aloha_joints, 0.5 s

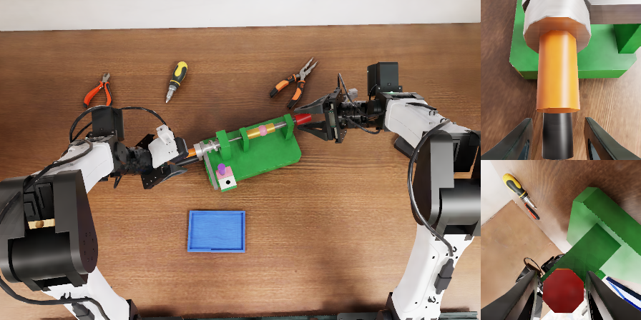R joints -1 125 80 -25 -63 61, 443 -108 84, 17 88 -43, -68 -21 -70, 37. L joints 6 111 58 -25 44 74, 359 169 39, 21 -68 -70, -96 -29 0, 37. Camera 39 34 883, 36 0 -93, -2 -100 -1
[0.100, 1.939, 1.011, -0.435, 0.766, 1.286, 0.39, -0.016, 2.180, 1.394, -0.439, -1.098, 1.056, 0.39]

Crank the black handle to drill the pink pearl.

[0.104, 1.963, 1.061, -0.462, 0.766, 1.292, 0.05, -0.016, 2.180, 1.394, -0.439, -1.098, 1.056, 0.40]
